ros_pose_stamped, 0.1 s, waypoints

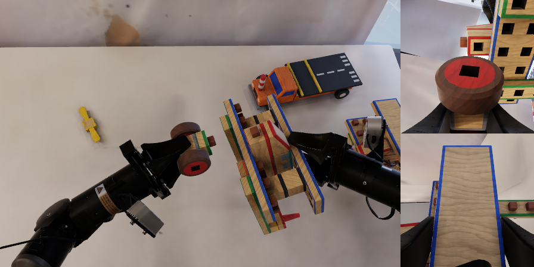R 278 -128 296, 56 79 -27, -7 -28 -96, 63. L 253 71 343, 50 -85 17, -8 -24 -97, 31. Camera 10 47 845, 48 0 -88, -1 -100 0
right_pose: {position: {x: 0.2776, y: -0.1280, z: 0.2965}, orientation: {x: -0.770, y: 0.201, z: -0.214, w: 0.567}}
right_gripper: {position: 0.0632}
left_pose: {position: {x: 0.2532, y: 0.0711, z: 0.3435}, orientation: {x: -0.226, y: 0.604, z: -0.753, w: 0.130}}
left_gripper: {position: 0.0310}

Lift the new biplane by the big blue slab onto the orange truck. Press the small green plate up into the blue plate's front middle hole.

right_pose: {position: {x: 0.2789, y: -0.1260, z: 0.3179}, orientation: {x: -0.743, y: 0.206, z: -0.218, w: 0.598}}
right_gripper: {position: 0.0234}
left_pose: {position: {x: 0.2406, y: 0.0506, z: 0.3426}, orientation: {x: -0.198, y: 0.619, z: -0.748, w: 0.138}}
left_gripper: {position: 0.0000}
